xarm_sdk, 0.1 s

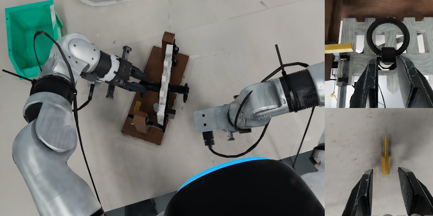R 196 -145 19, 14 1 -99, 97 -18 13, 29. L 313 19 105, -28 -64 -72, 90 -43 2, 18. Camera 91 48 675, 27 -8 -96, -30 -95 0
right.set_servo_cartesian([195.5, -145.0, 18.5, 172.4, -1.8, 79.6])
right.set_gripper_position(296)
left.set_servo_cartesian([312.7, 18.7, 105.1, 178.3, 44.3, 63.7])
left.set_gripper_position(183)

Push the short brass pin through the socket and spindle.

right.set_servo_cartesian([196.3, -145.1, 16.3, 172.1, -2.3, 79.7])
right.set_gripper_position(284)
left.set_servo_cartesian([312.9, 18.8, 105.1, 178.3, 44.2, 63.7])
left.set_gripper_position(0)
